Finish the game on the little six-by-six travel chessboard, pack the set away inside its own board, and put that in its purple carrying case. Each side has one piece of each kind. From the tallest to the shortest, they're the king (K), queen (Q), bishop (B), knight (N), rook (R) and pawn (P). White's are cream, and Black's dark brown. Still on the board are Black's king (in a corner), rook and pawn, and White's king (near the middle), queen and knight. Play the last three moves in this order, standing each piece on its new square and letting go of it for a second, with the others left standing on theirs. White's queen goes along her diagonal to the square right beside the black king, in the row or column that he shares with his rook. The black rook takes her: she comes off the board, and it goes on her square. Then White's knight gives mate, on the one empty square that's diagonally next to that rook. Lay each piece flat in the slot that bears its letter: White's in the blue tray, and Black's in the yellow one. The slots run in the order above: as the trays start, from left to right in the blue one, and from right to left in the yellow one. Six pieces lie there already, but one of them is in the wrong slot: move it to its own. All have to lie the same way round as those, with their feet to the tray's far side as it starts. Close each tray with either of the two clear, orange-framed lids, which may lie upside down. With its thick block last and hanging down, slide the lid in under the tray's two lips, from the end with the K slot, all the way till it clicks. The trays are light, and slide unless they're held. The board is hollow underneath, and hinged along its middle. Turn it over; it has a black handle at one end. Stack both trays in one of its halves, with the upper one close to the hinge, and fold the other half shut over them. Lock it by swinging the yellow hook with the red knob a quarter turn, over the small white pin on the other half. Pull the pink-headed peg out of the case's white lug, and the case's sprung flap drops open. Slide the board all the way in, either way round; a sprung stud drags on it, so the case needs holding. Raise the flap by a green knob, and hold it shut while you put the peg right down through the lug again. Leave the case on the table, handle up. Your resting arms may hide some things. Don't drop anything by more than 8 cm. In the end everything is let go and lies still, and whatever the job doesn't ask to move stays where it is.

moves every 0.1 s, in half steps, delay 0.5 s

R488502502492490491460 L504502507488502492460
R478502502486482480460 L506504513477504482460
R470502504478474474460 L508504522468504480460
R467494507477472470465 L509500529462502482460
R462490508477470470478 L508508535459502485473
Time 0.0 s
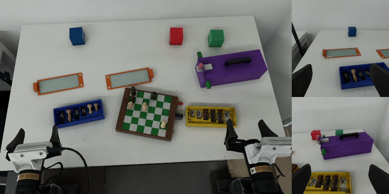C568 R573677304500523597599511497089 L418678294495533594600500505089

R462492508477468470492 L509514539457502486489
R460494508478466471500 L512522542454500486500
R458496509480466473500 L512528545453500487500
R456496510481464474500 L513538547454498489500
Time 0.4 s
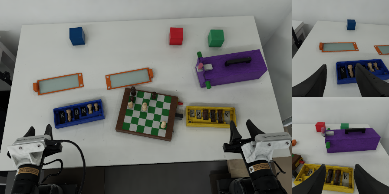C568 R569680304493532594600504506036 L419679295498545589600492506035

R454496510483464473500 L516546547454496492500
R471494509487472482500 L512532529469496494500
R468496506487470487500 L512540527468496496500
R461498506486464486500 L512552529462496498500
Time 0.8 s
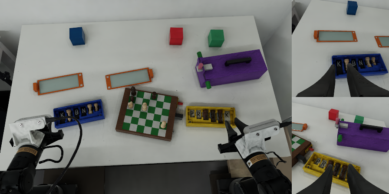C568 R562680304482547587597492524021 L421681301502566575599487508016

R451498507484458487500 L515566534456496497500
R444496508485456489500 L516574531455494499500
R456496503489468493500 L513554518466496500500
R453500500488466492500 L505528503480496501500
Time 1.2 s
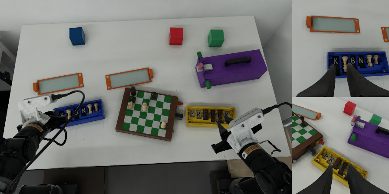C568 R555681305475556579590484541021 L423687308504580560598484514016

R443502498485462492500 L501506492490498501500
R432504497484454493500 L498498486493500501500
R427504496485452494500 L500496484494500502500
R423504492485450497500 L500496484494500502500
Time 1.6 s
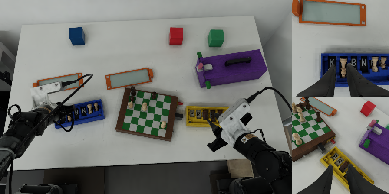C568 R548682306465565568579481559021 L425697315505591542597486519016

R421504490485448497500 L500496484494500502500
R418504485484446500500 L500496487
R416506484486446502500 L499494493
R418506480487448506500 L500494497
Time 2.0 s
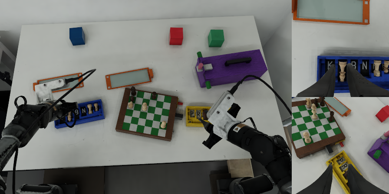C568 R542683308459571557566480573021 L425701317504593536597487521016

R424502477488454507500 L500494500
R434498474489460509500
R442494471489466512500
R449490470489470512500
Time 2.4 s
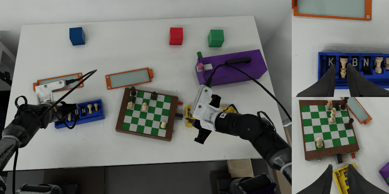C568 R530687309450577539542482589021 L425701315503594534597489522016

R455486467489474512500
R459484466489476512500
R461482465489478512500
R461482465489478512500
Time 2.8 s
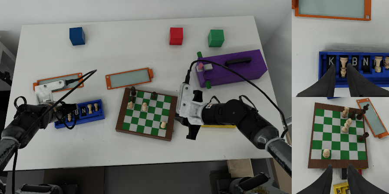C568 R520690310444579526522484596021 L425700315503594534597489522016

R461480465489478512500
R466480466490480513500
R471476465489484515500
R475474464490486513500
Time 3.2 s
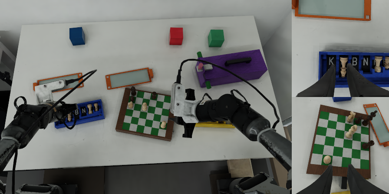C568 R516692311442579521514485598021 L425700315503594534597489522016

R478472464489488512500
R478472464489488512500
R479474465489488512500
R482478466489490512500
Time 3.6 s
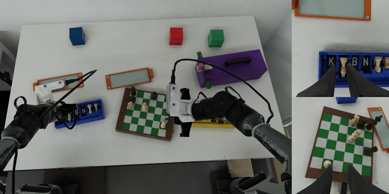C568 R514693311441579517509485598021 L425700315503594534597489522016

R487482472492492509500
R492486478494494505500
R496494485497496503500
R499498493
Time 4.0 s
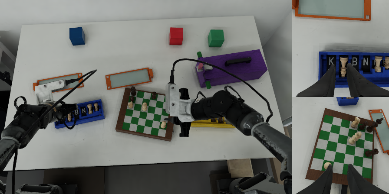C568 R512692310440578516507486599021 L425700315503594534597489522016

hold
hold
hold
hold
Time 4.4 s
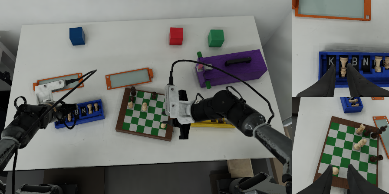C568 R510690307436576511505489599021 L425700315503594534597489522016

R504512499496500498500 L510502499494504499500
R507524499493500495500 L520502496489508499500
R509534498491500492500 L517502496489506499500
R512540498488500492500 L511508494490504498500
R510534499492500494500 L505510493493500498500
R510532499492500494500 L503510495
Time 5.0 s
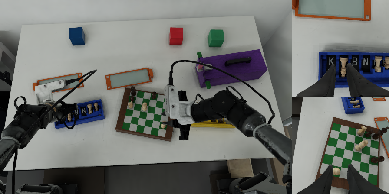C568 R510690306436576510504490599021 L425700315503594534597489522016

R510530499492500494500 L502510493
R507532499491500495500 L502510493
R508530501492500494500 L502508496
R508528501492500494500 L502506496
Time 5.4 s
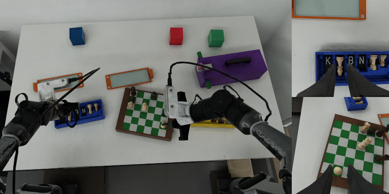C568 R511693306437578507504493600021 L427699316504595531598489519016

R506526501492502494500 L500504497
R507522502493502495500
R505516503
R505512503
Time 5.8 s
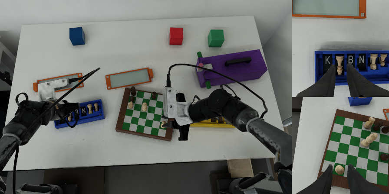C568 R511696305439579504503497600021 L428699315505595530598489519016

R504508505
R504508505
R504508505
R504506505
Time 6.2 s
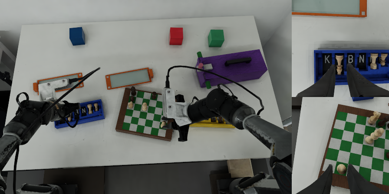C568 R511699305440580501503501600021 L428700315505595530597489520016

R504504505
R503504503
R504502502
R504502502
hold
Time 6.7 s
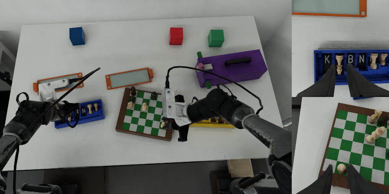C568 R511700305441580501503501600021 L428700315505595529597489519016

hold
hold
hold
R500500500500498500479
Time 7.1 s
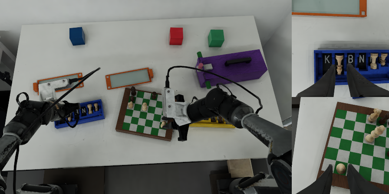C568 R512700305441581501504501600021 L428700315505595529597489519016

R500500500500498500479
R499500498500498500490
R500500497500498500490
R500500497500500500490
R499486498504500502490 L502508499498502501500
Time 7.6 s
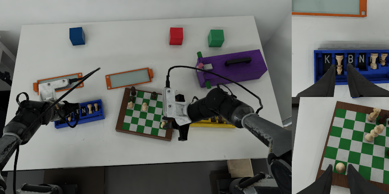C568 R512700305441581501504501600016 L428700315505595529597489519016

R499470498508500504490 L502518496
R495444504508500504490 L502524496496504501500
R492424509505500503490 L502526499496504501500
R481422521 L501530502493504501500
R476428530 L503536503490502501500
R466450547 L501542504486500502500
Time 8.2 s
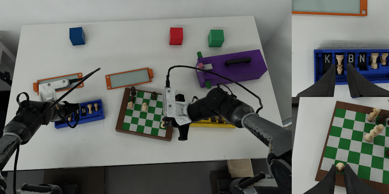C568 R512700306441581502504500600011 L428701315505596528598489520016

R456468557 L502542506486500502500
R450484568 L501522510493500501500
R447490570 L502512509
R460492549 L501500507
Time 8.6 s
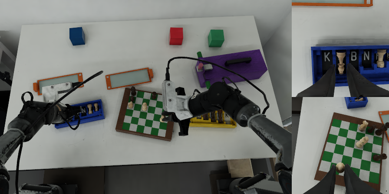C568 R511690309440580504503497600011 L428706313504597523598491518016

R460492549 L502494509
R457492554 L502494509
R463490544 L502494509
R468502537 L502494506
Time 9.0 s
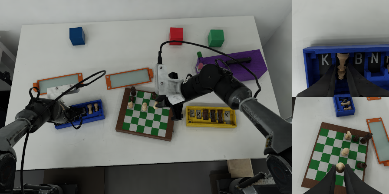C568 R505685319441581504503498600011 L428712313504599515598493519016

R472510531 L501496504
R472510529504502505490 L500498503
R475508523505502506490
R478504518506502508490
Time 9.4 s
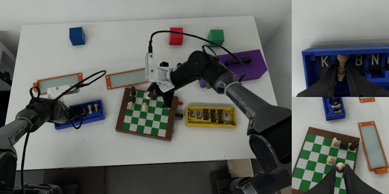C568 R500687327441581502502499600011 L428712313504599515598494519016

R480500517509504508490
R482496515509504508490
R482494513508504506490
R484494508507504505490
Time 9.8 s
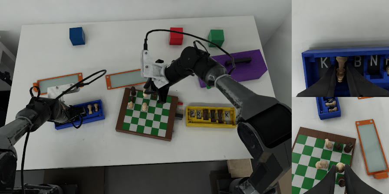C568 R497693331443582500503502600011 L428712314504599515598493518016

R485494507507502505490
R486494509508502506490
R486490509508502506490
R487484506506504508490
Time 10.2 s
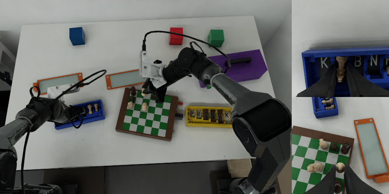C568 R495696334442582501503501600011 L428712314504599515598493518016

R488480505505504506490
R490478503507504505490
R490478503507504505490
R490478503507504505490
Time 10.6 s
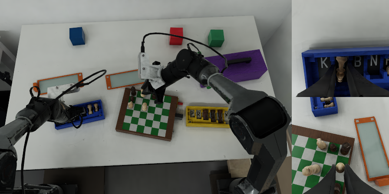C568 R495699334442582500502501600011 L428712314504599515598493518016

R493478504505502506490
R494480502504502505490
R496486501
R497494500
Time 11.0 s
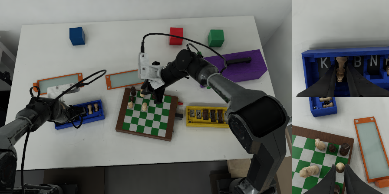C568 R494700334442581500502501600011 L428712314504599515598493518016

hold
hold
hold
hold
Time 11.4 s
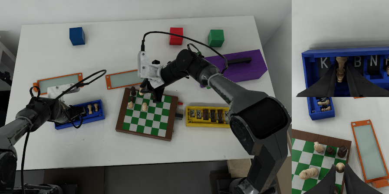C568 R493698335440580503504499600011 L428712314504599515598493518016

hold
hold
hold
L500498500500500500484
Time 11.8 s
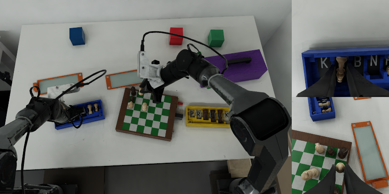C568 R493697335440580503504499600011 L428712314504599515598493518016

L500498500500500500484
L500498500500500500489
L500500500500500500489
L500500500500500500489
R500508500 L500482500507500499490
R499514498497500497490 L500466500514500498490
R499520498 L502450499514500498490
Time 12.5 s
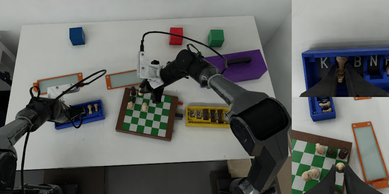C568 R493697334440580503503499600011 L428712314504599516598493518012

R500522500495500497490 L503450495510500499490
R501522502 L502458490504500499490
R501516502 L512482493499498498490
R500510503 L519500497493498498490
R500508503 L523510499492498499490
R498506501 L521514501492498499490
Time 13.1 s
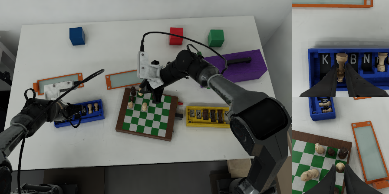C568 R493698334440580503504499600011 L428705315505597524598491518012

R500506503 L519518497489498499490
R500504503 L516518497490500501490
L516516497490500501490
L515516496490498501490
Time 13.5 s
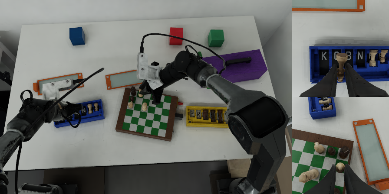C568 R493700334441581502504501600011 L429701315505597525598490518012

L509514495490498501490
L503514495493498501490
L501512494494500502490
L499510493
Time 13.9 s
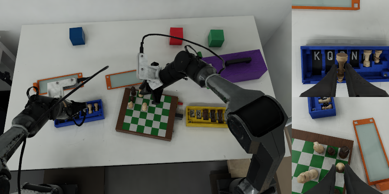C568 R493701334441581502504501600011 L433702315506597523598489518012

L499510493
L498510494
L498510494
L499506496
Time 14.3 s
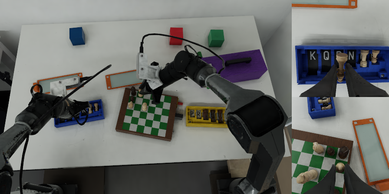C568 R493701335441581502504501600011 L435703316507598521598489519012

hold
hold
hold
hold
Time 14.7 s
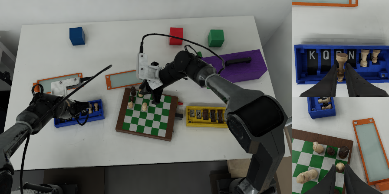C568 R493701335441581502504501600011 L435704315506598520598490520012

R500500500500500500514
R500500500500500500507
hold
hold
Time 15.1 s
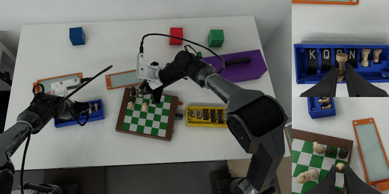C568 R493701335441581502504501600011 L435704315506598519598490519012

hold
hold
hold
R500486500503500500500 L498504504499504498490
R500472500505500503500 L498508507497508500490
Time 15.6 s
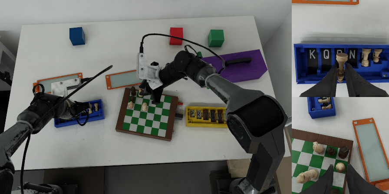C568 R493701335441581502504501600018 L435704315506598519598490519012

R500464500508502506500 L498512507496508501490
R499458498509504511500 L499514506494504499490
R500470497510510518500 L499514508
R502480499509518524500 L499514508494500499490
R504488505509524529505 L499512511
R505488509508528532505 L499512514496500498490
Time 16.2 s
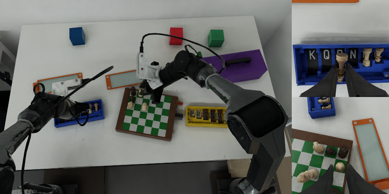C568 R493699335441581503504500600018 L435705315506598517598492517012

R505490509506520523500 L498508510
R504490507503512513500 L499508508497498500490
R504490505502504506500 L499510506497498500490
R504492499 L501510504
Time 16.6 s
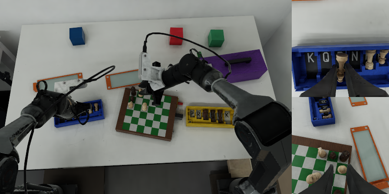C568 R492695333436576507507497600018 L434708316505599514599493516012

R505494496 L501504504
R505494496 L501500504
R503496497 L501498504
L501498504
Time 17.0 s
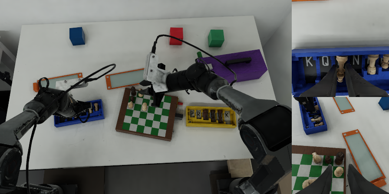C568 R492694335428567519520495598022 L434710317505599511599494515012

L501498504
R499500496 L499498506
R497500497 L501498504
L501498504
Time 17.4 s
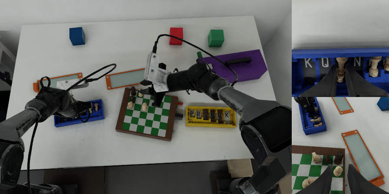C568 R492694336428567520521494598022 L434711317504599509599494515012

L501498504
hold
hold
hold
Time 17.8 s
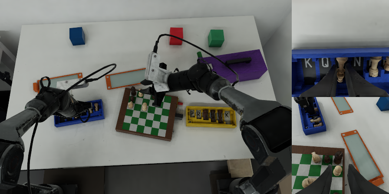C568 R493694336428566520521494598022 L434711317504599509599494515012

R498514501496500498500 L500498503
R498526501493500498500 L500498503
R497528503493500498500 L500498503
R497530503495500497500 L500500503
R497524503495500497500
R497522503
R497522503496500498500 L498500501
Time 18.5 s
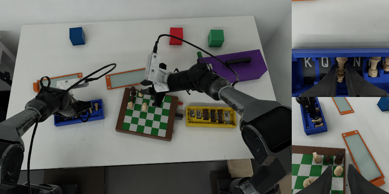C568 R493694335428566519521495598022 L434711318505599510599494516012

R497522503
R497522503496500498500 L498500501
R497518503
R497512503
